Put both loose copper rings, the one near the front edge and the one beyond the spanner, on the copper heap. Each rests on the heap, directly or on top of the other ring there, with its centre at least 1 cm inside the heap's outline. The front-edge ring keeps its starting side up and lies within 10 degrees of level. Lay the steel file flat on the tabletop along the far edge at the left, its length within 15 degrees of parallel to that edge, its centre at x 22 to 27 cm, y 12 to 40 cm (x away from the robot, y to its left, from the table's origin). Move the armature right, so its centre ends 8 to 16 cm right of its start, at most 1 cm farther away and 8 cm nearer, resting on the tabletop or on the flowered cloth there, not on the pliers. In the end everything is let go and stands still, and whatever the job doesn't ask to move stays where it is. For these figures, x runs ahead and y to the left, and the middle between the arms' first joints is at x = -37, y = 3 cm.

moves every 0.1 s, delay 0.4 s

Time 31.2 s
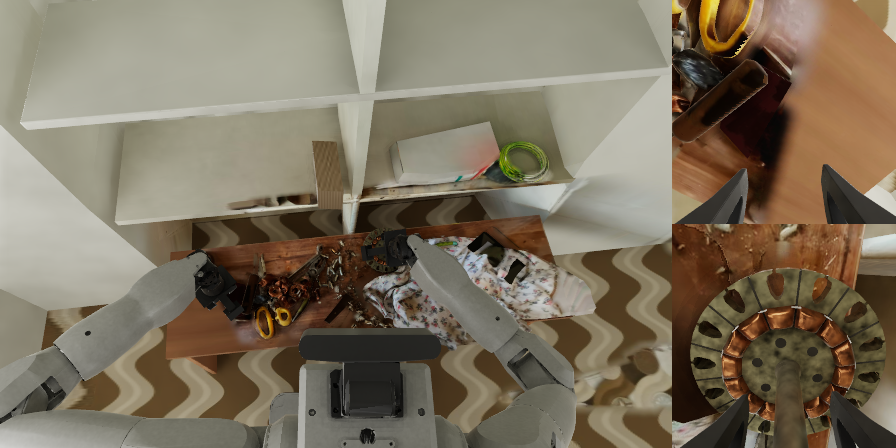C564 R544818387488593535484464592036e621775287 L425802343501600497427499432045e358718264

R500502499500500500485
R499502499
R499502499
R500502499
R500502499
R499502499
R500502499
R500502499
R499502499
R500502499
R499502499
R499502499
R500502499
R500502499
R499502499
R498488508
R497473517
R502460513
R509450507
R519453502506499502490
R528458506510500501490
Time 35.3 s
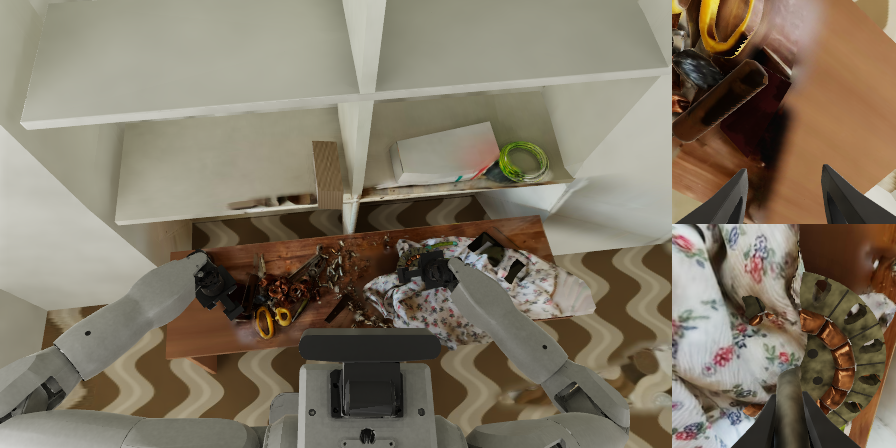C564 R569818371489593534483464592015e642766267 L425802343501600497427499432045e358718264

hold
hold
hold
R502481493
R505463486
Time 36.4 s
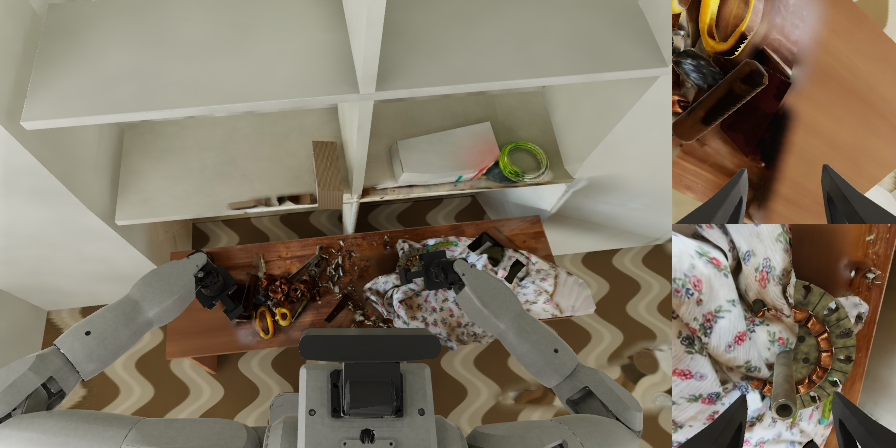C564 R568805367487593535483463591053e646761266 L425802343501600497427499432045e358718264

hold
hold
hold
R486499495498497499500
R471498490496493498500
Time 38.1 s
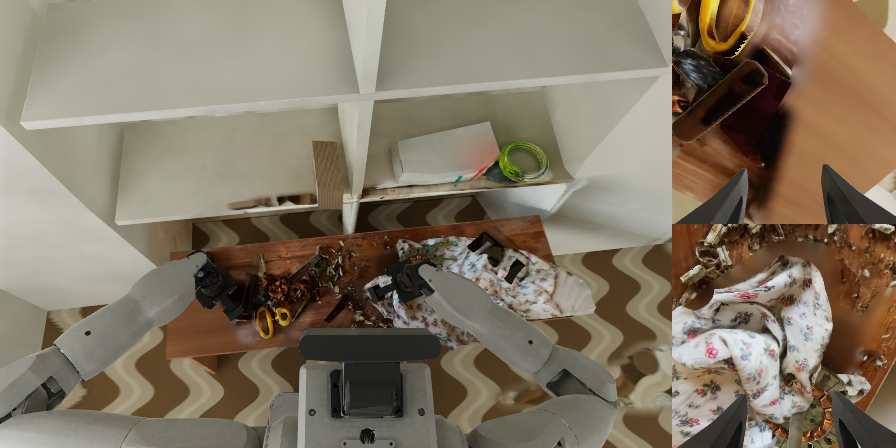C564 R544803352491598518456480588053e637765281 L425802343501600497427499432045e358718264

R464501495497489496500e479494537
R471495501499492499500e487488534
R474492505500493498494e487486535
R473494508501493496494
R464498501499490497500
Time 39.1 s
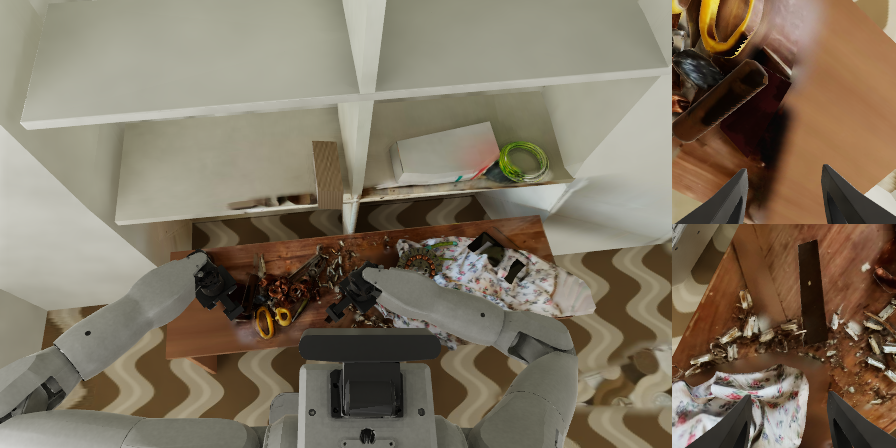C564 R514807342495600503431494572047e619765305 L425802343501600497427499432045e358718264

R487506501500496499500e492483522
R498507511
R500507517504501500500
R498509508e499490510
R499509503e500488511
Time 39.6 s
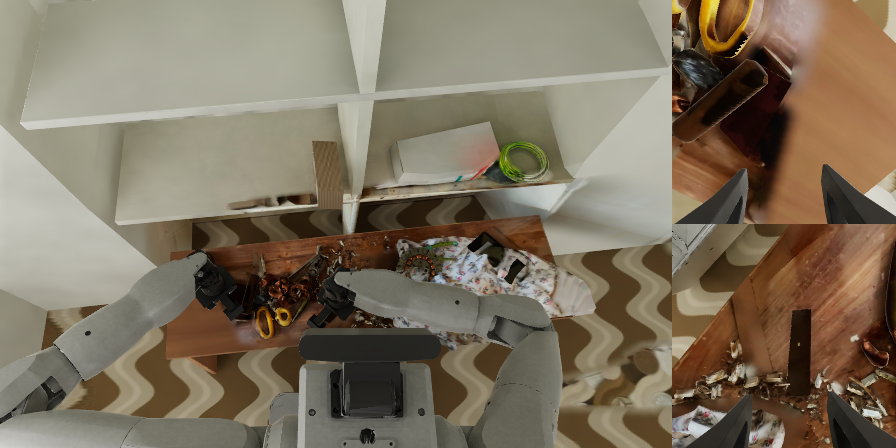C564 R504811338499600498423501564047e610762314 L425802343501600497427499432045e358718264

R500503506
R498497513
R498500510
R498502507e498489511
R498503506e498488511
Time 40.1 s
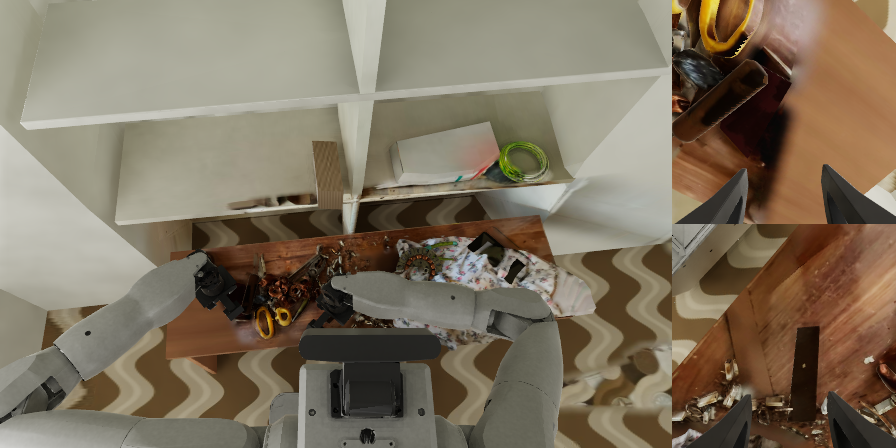C564 R504818338500600498423501564047e610758317 L425802343501600497427499432045e358718264

R500498508
R499492513
R499493510
R500494509
R500494508
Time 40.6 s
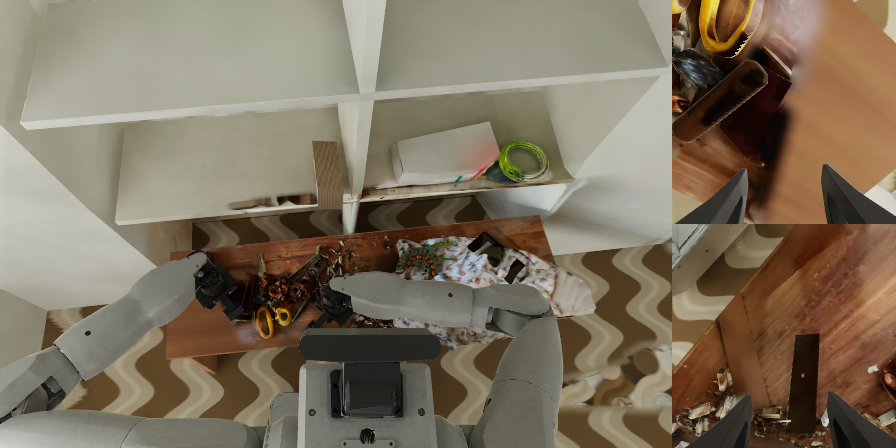C564 R504822338500600498423502564047e610757319 L425802343501600497427499432045e358718264

R499494508
R500494509
R500494509
R500494509
R500494508
R499494509
R500495507
R500496505
R500497505
R500496505
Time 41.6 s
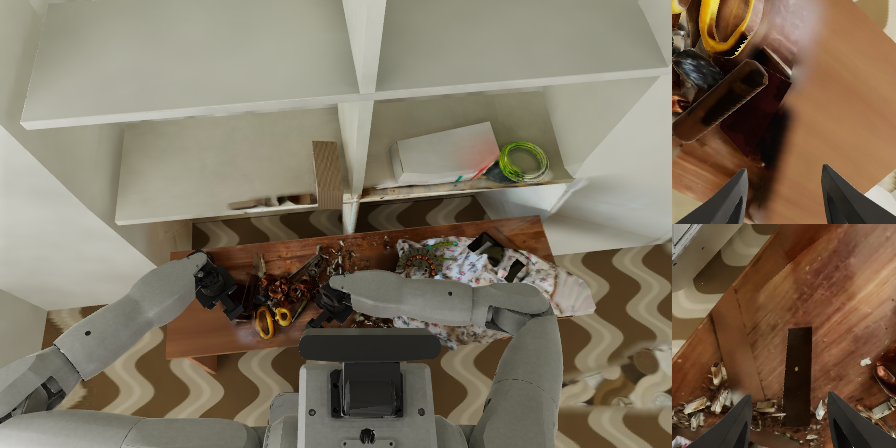C564 R503821339500600499423501564047e609756320 L425802343501600497427499432045e358718264

R500496505
R500497505
R500497505
R500496505
R500496505
R500496505
R500497504
R500498503
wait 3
R501512503500501500495
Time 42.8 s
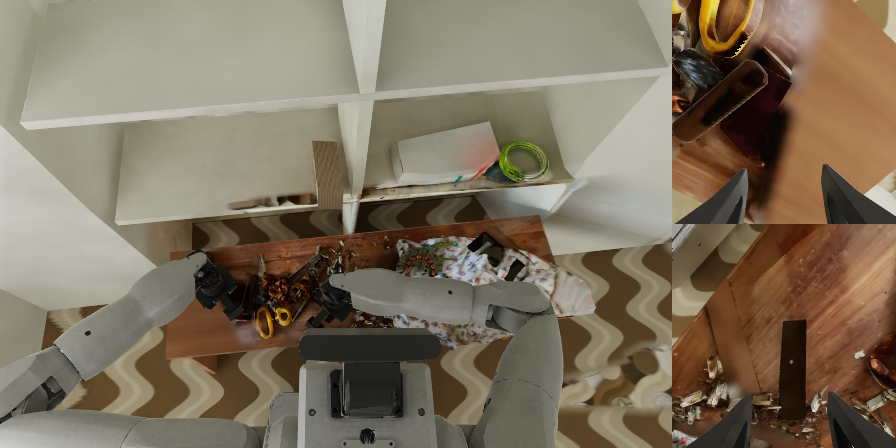C564 R503820340500600500423500564047e609756320 L425802343501600497427499432045e358718264

R502525506500502500495
R503531504
R502530497498501499500
R500525489497501499500
R498519489
R499515491
R500515491
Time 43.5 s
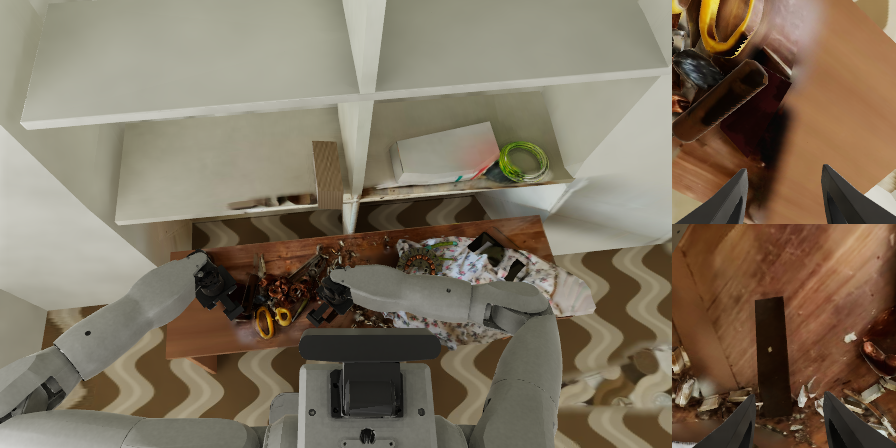C564 R504827347500600503426498567042e609757320 L425802343501600497427499432045e358718264

R500513490498499500467
R500510489498499500467
R499507490498499500480
R499506491
R499506491
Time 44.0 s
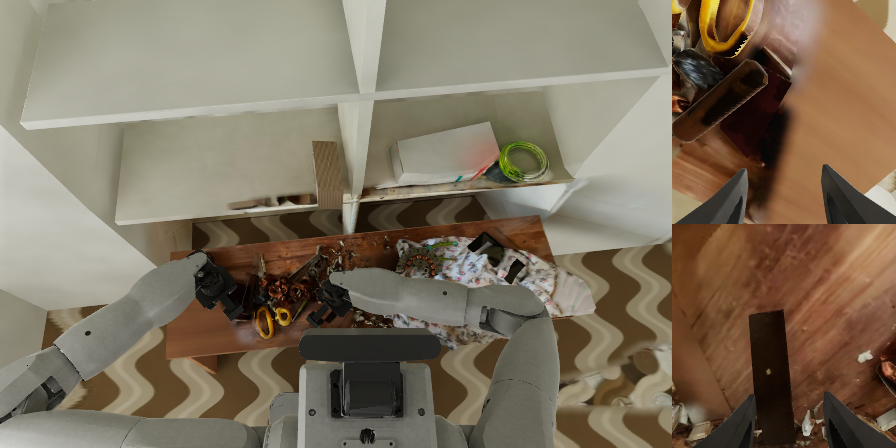C564 R504831346500600502426498568029e608759318 L425802343501600497427499432045e358718264

R499506491
R499506491
R500505492
R495501489
R489498485
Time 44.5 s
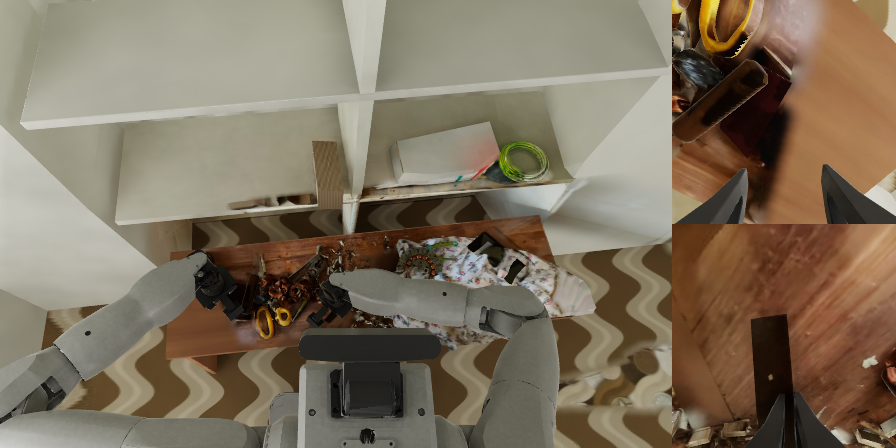C564 R504831346500600502426498567006e607759318 L425802343501600497427499432045e358718264

R488489486
R489480488
R495472496
R498467502
R500475508
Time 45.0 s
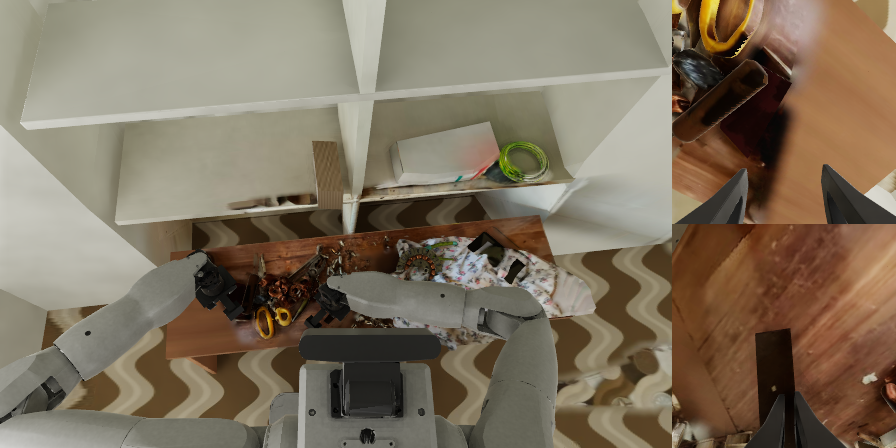C564 R502831343500600501426499567006e606760318 L425802343501600497427499432045e358718264

R501486510
R502495507
R503497505
R502497505
R502497505
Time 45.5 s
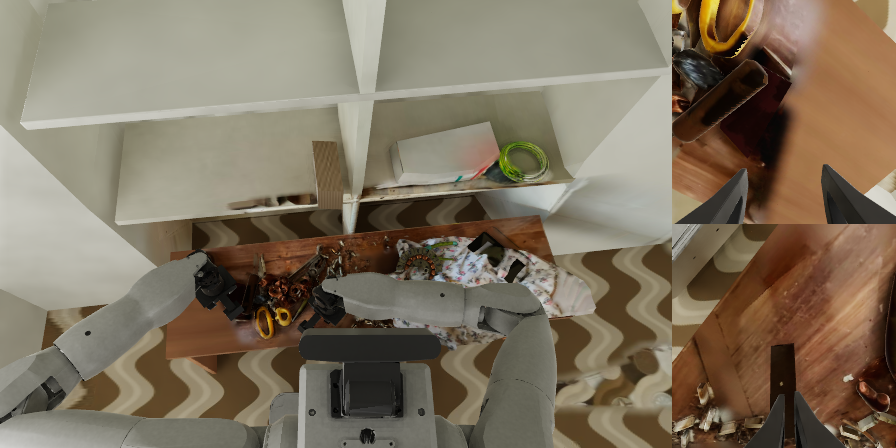C564 R498822338499600500425499566006e605758320 L425802343501600497427499432045e358718264

R501497504
R501496504
R501496504
R501497504
R501497505
R501497504
R501496504
R504502506500500500522
R508507508500500500522
R511512510500501500530
R511515508500501500519
R508516505500501500511
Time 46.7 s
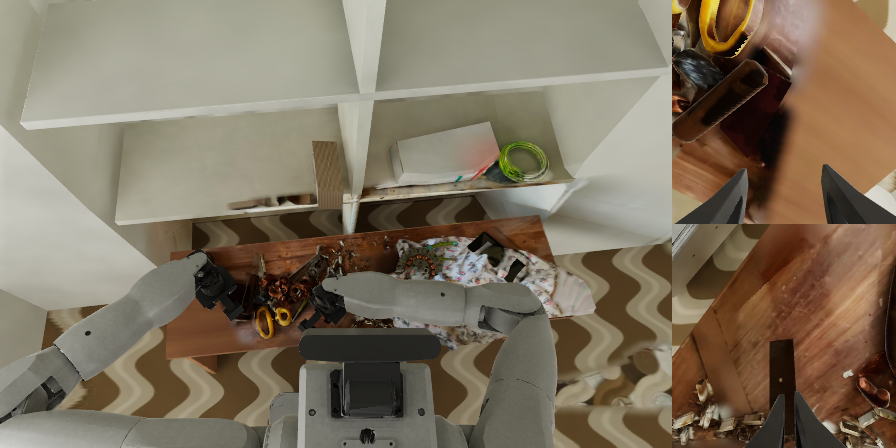C564 R499822339499600500425499566011e606758320 L425802343501600497427499432045e358718264

R505516500
R504515497
R502510497
R502508497
R501509498
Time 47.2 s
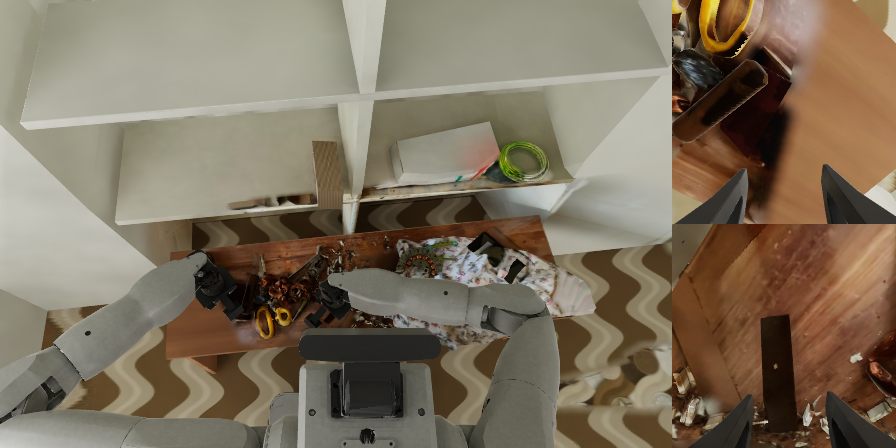C564 R503827344499600501426499567046e608758319 L425802343501600497427499432045e358718264

R501509497
R501510496
R500509496
R500509497
R500506498
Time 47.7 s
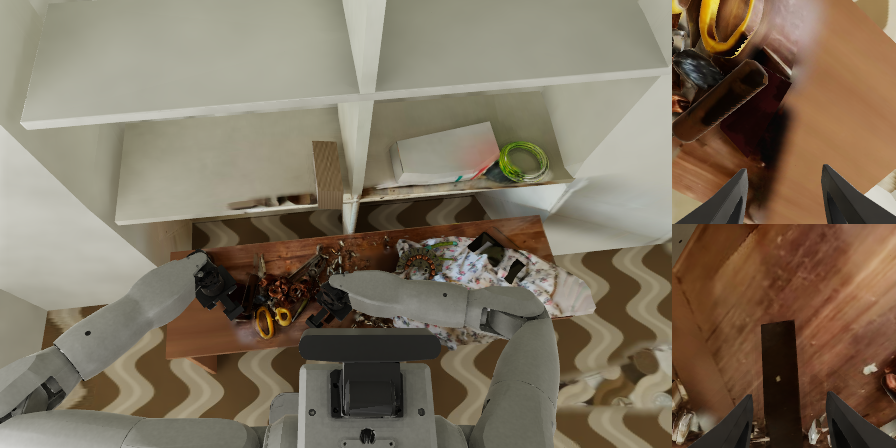C564 R504831344500600501426499568046e608759318 L425802343501600497427499432045e358718264

R500506497
R500506497
R500506497
R500506497
R500506497
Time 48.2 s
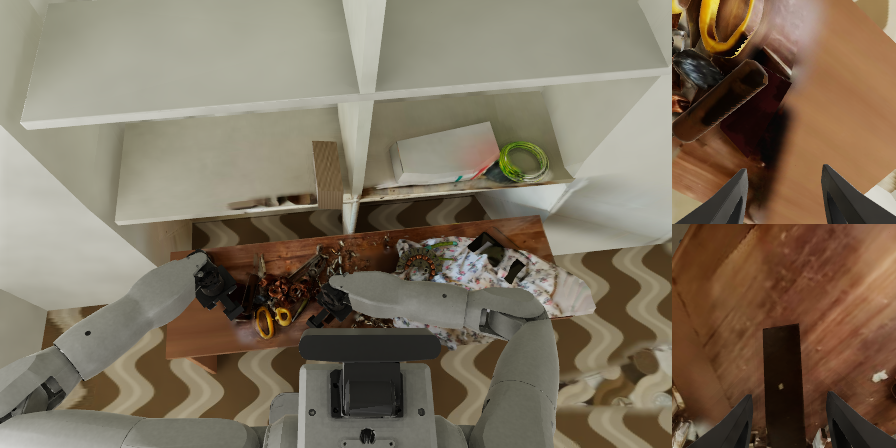C564 R504832344500600501426499567046e608760317 L425802343501600497427499432045e358718264

R500506497
R500506497
R500506498
R500506498
R500506497
R500506497
R500506498
R500507497500499500491
R500508497500499500491
R500507498500500500466
R498507500501500501471
R496507501502500502483e499505496
R497506501502500502486
R497506500502500501486
R497506500502499501486
R493501497
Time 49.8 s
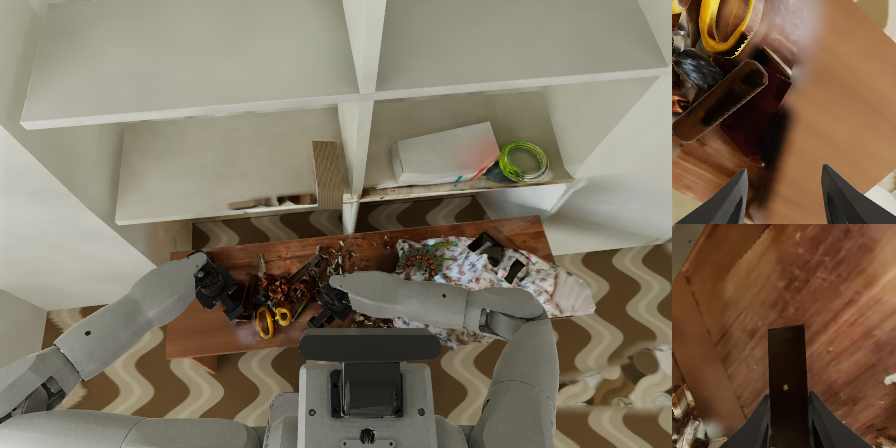C564 R505832343501600499426502567024e607760317 L425802343501600497427499432045e358718264

R488496493
R487487491
R489478491
R493467496
R496461502
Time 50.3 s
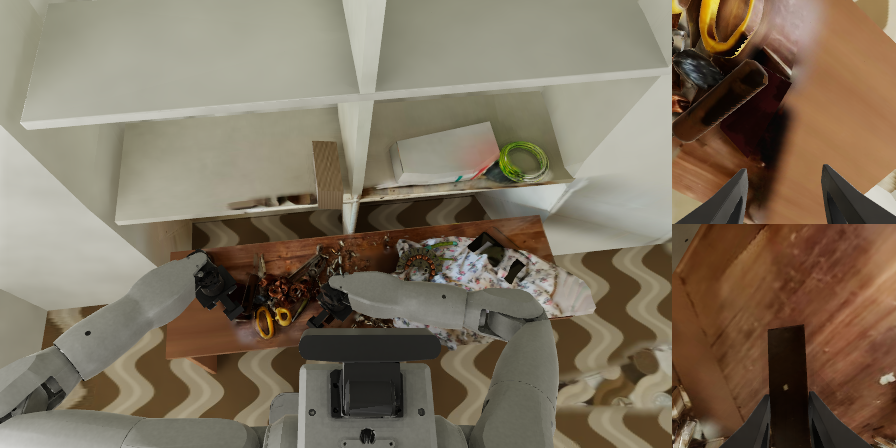C564 R504832343501600500426501567024e607760317 L425802343501600497427499432045e358718264

R498468508
R499482510
R502494506
R502496504
R501495504
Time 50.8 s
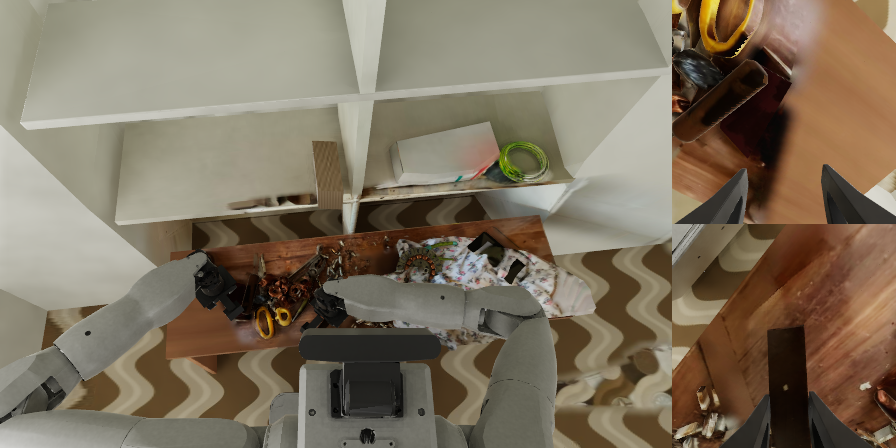C564 R500823337500600499425500566024e606760319 L425802343501600497427499432045e358718264

R501495504
R501496503
R501497503
R500498501
hold
hold
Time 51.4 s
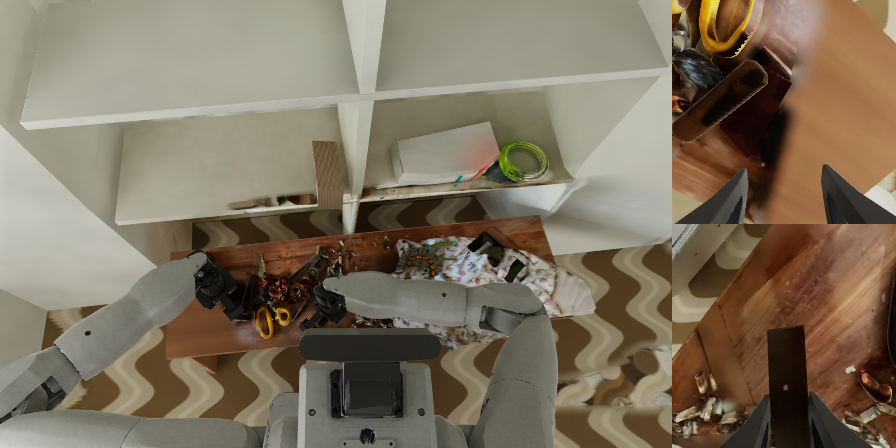C564 R500821339500600500425500566024e606758320 L425802343501600497427499432045e358718264

hold
R493492512501506501490
R486485523503512502490
R483483528504513502490
R480485528504512502490
R480489529504513502490
R482492527504511502490
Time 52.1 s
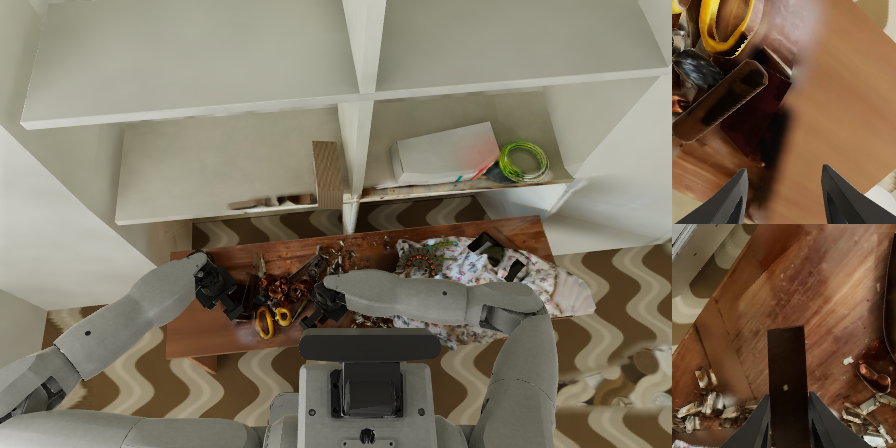C564 R500819341500600501429500571024e605757321 L425802343501600497427499432045e358718264

R482495528504511502490
R481498531504513502490
R481500530504512502490
R480502529504512501490
R480504528503512501490
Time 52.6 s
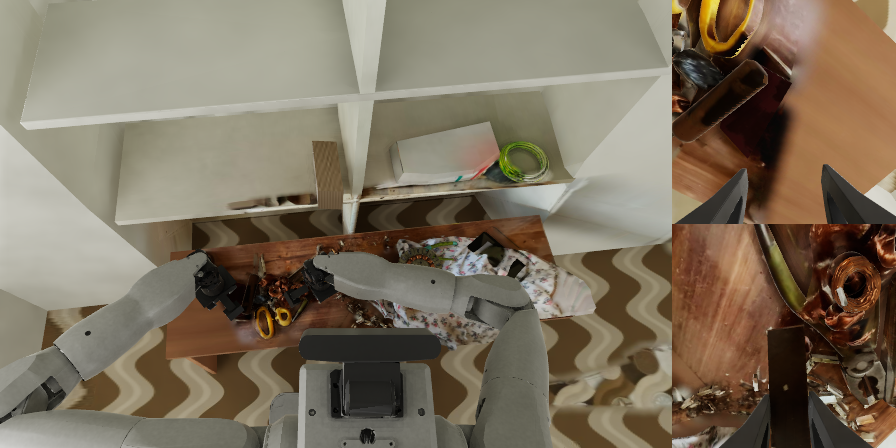C564 R491813356498600507449493586024e596757325 L425802343501600497427499432045e358718264

R479504528503511502490
R479504528504512502490
R480507528504513502490e459534477
R479514518501512502490
R478528505498510502490
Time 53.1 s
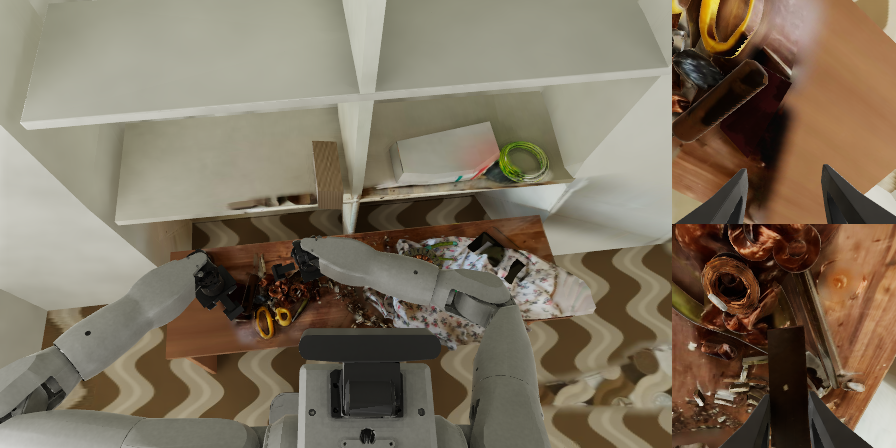C564 R483813370498599513467487594024e586759326 L425802343501600497427499432045e358718264

R477529509499511502490
R483522511501509501490
R484526502499503500490
R485528499
R491529504e474512483
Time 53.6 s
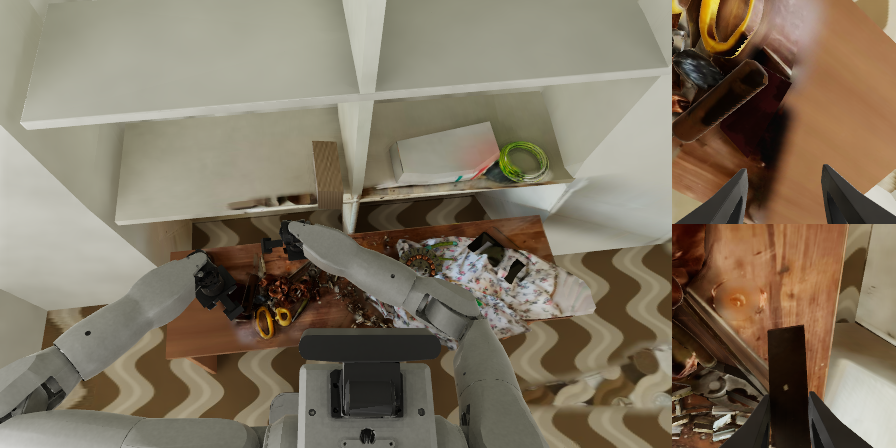C564 R475814389498597522491478597024e568768320 L425802343501600497427499432045e358718264

R494520498e480512483
R493519493
R492520491497498501490
R494519495
R497516497e486508487
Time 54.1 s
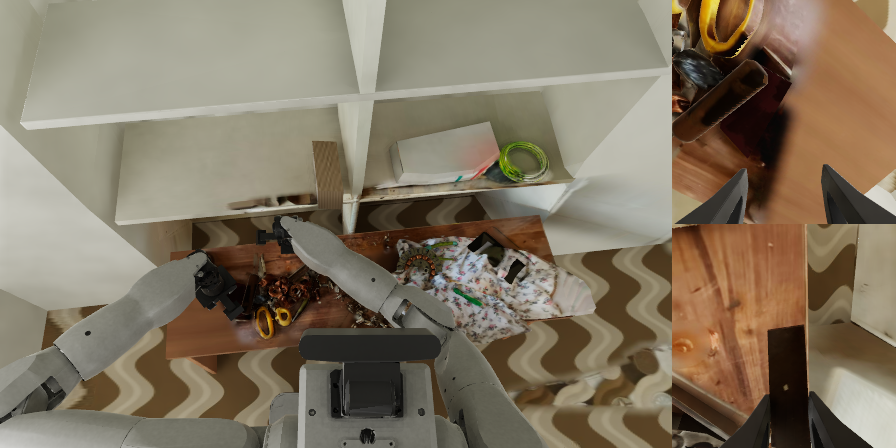C564 R471821395500597524495476597024e556772315 L425802343501600497427499432045e358718264

R496515496e486509485
R493517492
R492518490
R495515494
R498512495
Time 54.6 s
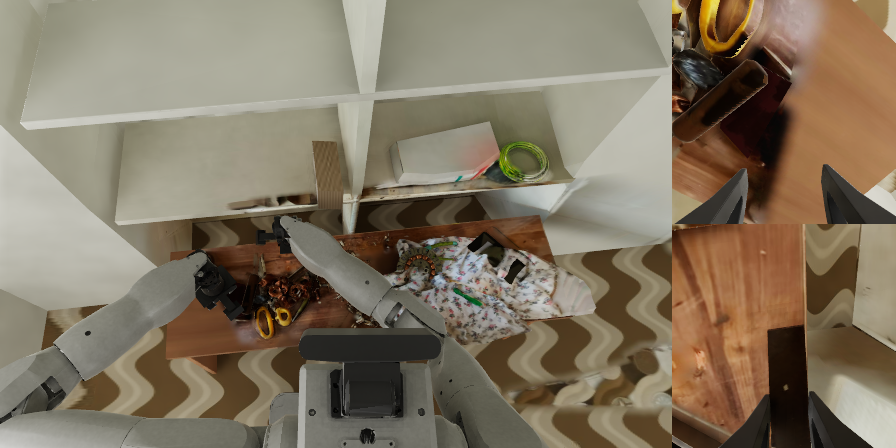C564 R470825396499597523495477597024e551774311 L425802343501600497427499432045e358718264

R498509494
R498508493e495506491
R498508493e495506491
R497509491
R497509491
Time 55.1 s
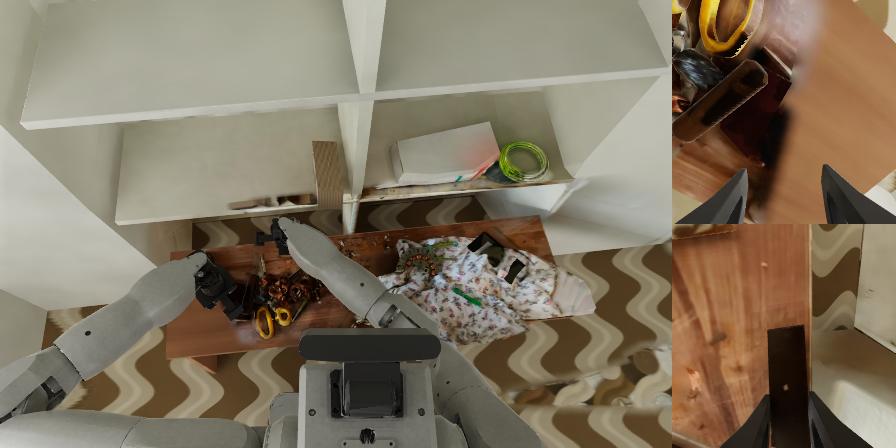C564 R468829396499598522494478597024e547775309 L425802343501600497427499432045e358718264

R498508492
R498508492
R498508492
R498508492
R498508492
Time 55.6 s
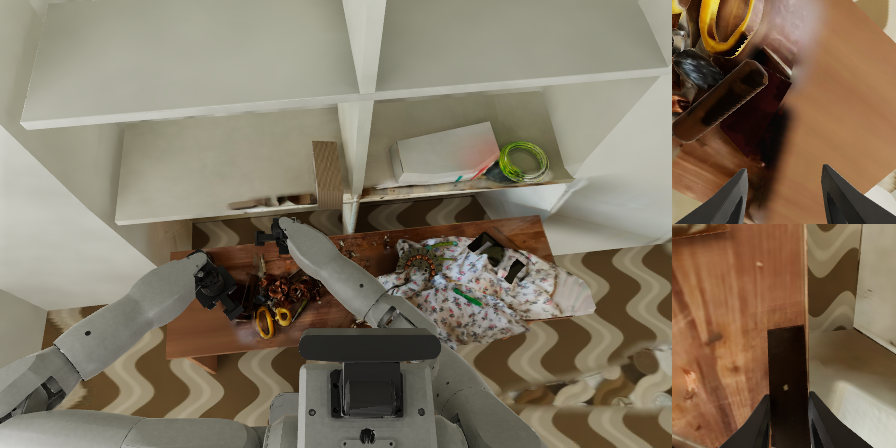C564 R468829397499597523495477597024e546776308 L425802343501600497427499432045e358718264

R498506494
R499503497
hold
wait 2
R500501500500500500515
R500500500500500500515
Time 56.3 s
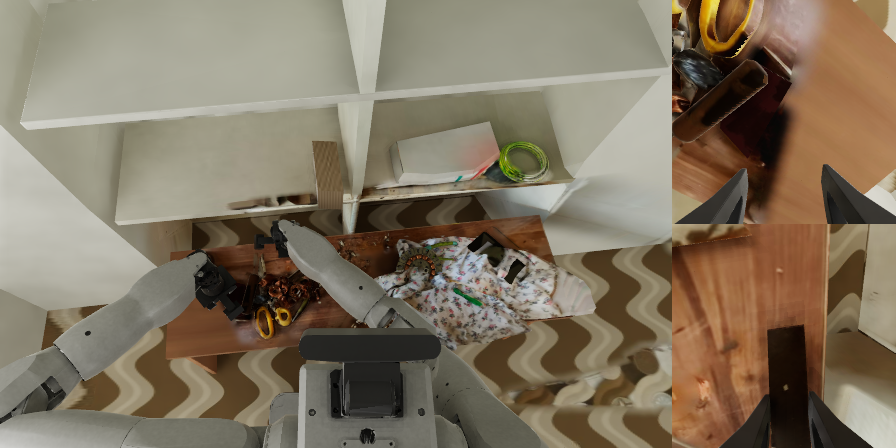C564 R468831395499598521494479598024e546776307 L425802343501600497427499432045e358718264

R500500500500500500512
hold
hold
hold
hold
R500490496
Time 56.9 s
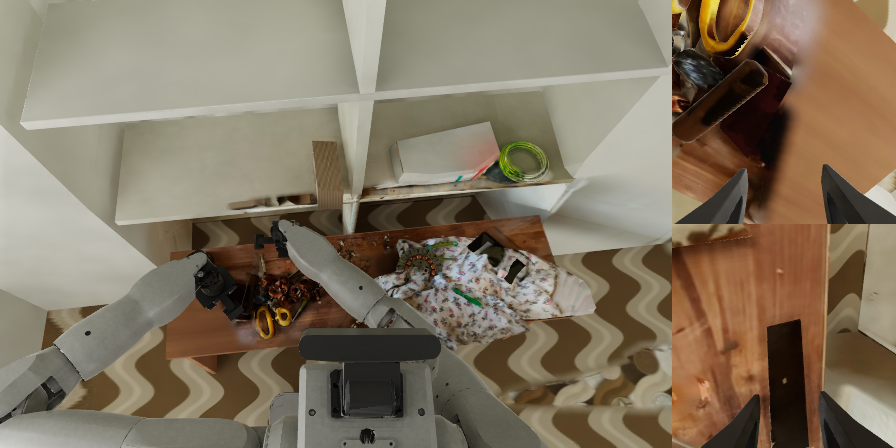C564 R468831395498598521494479598037e546776307 L425802343501600497427499432045e358718264

R500479492
R501471488501498500500
R506469489502497500500
R510467486501493499500
R510467483501490499500e523503500
R509464483502488500500e522502501
R507463482503489501500
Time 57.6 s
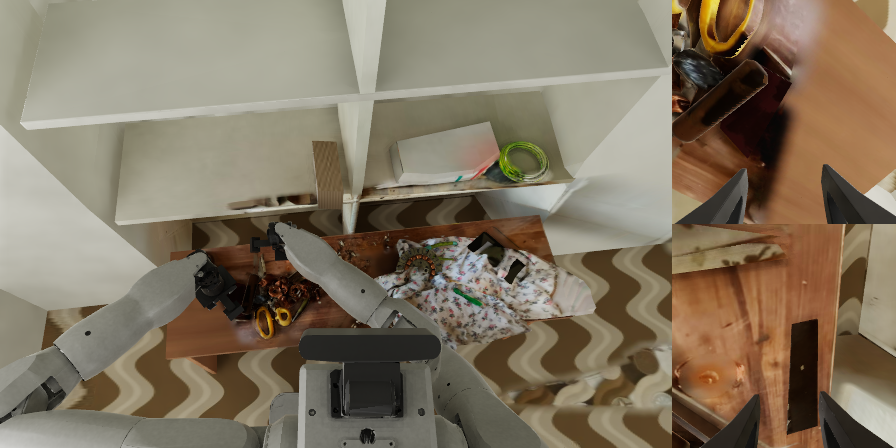C564 R466823389497598520491480597037e549777307 L425802343501600497427499432045e358718264

R505479486501493500500
R505493498
R504499506
R503498505
R502498504
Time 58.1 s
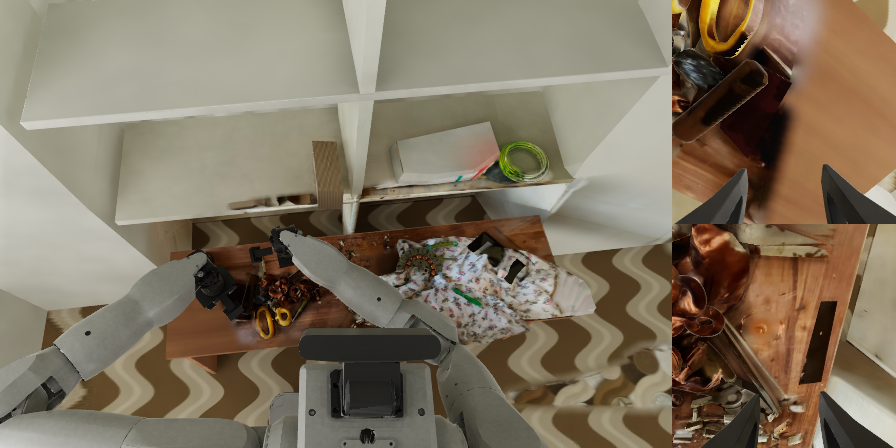C564 R468808378494598520474479594037e559778308 L425802343501600497427499432045e358718264

R502498504
R502498504
R502498504
R502498503
R501498503
R501498502
R500498502
R500497502
R500497502
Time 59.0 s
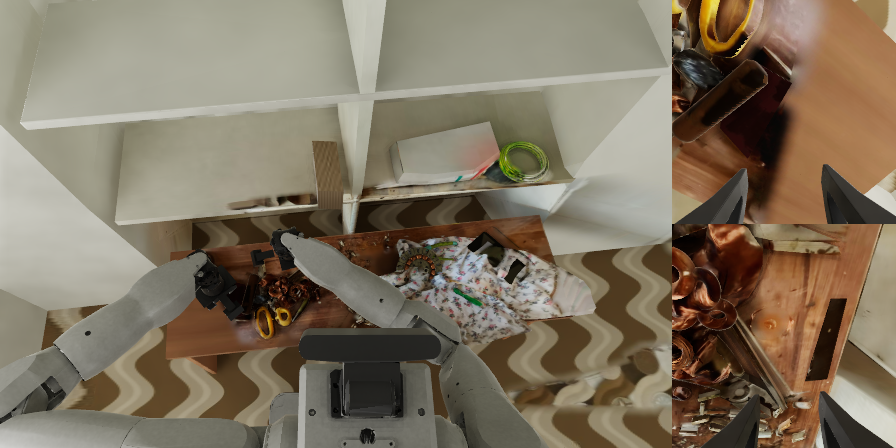C564 R470808377494598520473479594037e561778308 L425802343501600497427499432045e358718264

R500497502
R500497502
R499497502
R500498502
R500498501
R500498501
R500498501
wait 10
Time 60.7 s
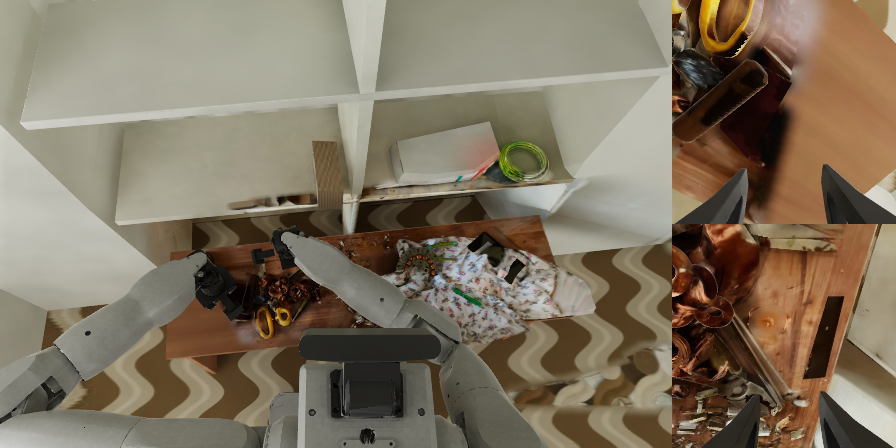C564 R470808378494598520473479594037e561778308 L425802343501600497427499432045e358718264

hold
hold
hold
hold
hold
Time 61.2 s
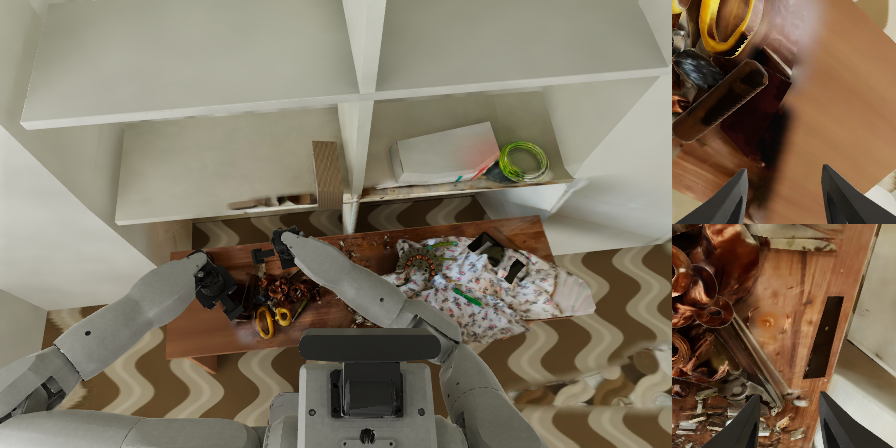C564 R470808378494598520473479594037e561778308 L425802343501600497427499432045e358718264

hold
hold
hold
hold
hold
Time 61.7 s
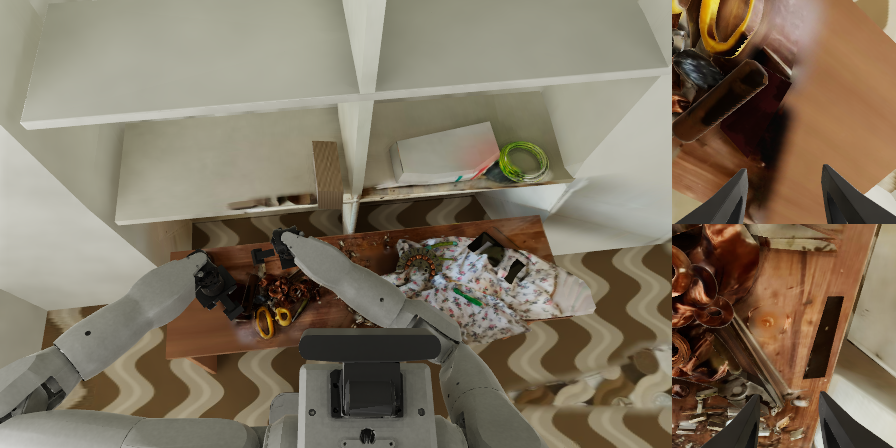C564 R470808378494598520473479594037e561778308 L425802343501600497427499432045e358718264

done
